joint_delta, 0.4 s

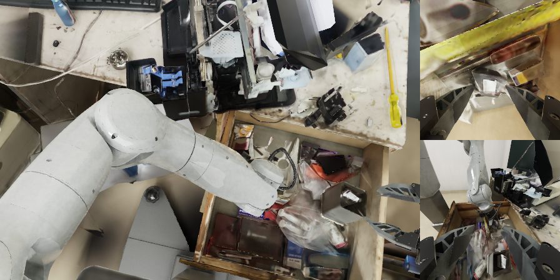R joints -92 17 44 -99 70 -41 57, 268 -307 134, 18 86 -47, 98 -21 1, 55. L joints 23 -94 38 -73 49 2 -53, 370 -100 -140, 42 -6 -90, 31 95 8, 61. Camera 113 -19 786, 30 8 -95, 24 -97 0

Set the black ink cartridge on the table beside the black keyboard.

R500500500500500500500501 L501499500502502500500493
